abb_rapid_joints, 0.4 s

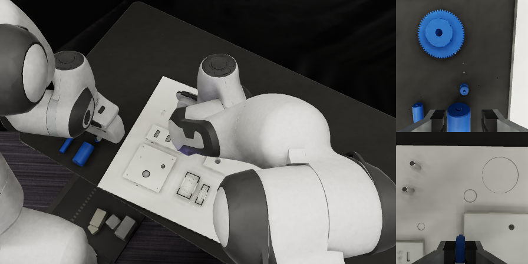R joints 25 34 13 -114 -14 146 86, 475 127 81, 0 0 -100, 12 -99 0, 8. L joints 17 11 9 -161 2 165 63, 303 406 63, -12 -1 -99, 12 -99 0, 33. Camera 37 -89 1035, 38 23 -89, 52 -86 0
T_ROB_R: MoveAbsJ [25.1,34.3,13.2,-113.8,-14.0,146.3,85.7], vmax, fine, tool0;
T_ROB_R: g_MoveTo 7.8;
T_ROB_L: MoveAbsJ [17.3,10.7,9.1,-161.0,1.8,164.9,62.6], vmax, fine, tool0;
T_ROB_L: g_MoveTo 32.7;

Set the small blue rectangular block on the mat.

T_ROB_R: MoveAbsJ [14.3,25.3,12.5,-130.1,-12.2,154.5,75.0], vmax, fine, tool0;
T_ROB_R: g_MoveTo 0.0;
T_ROB_L: MoveAbsJ [17.3,11.1,9.1,-161.3,1.8,165.7,62.6], vmax, fine, tool0;
T_ROB_L: g_MoveTo 32.9;
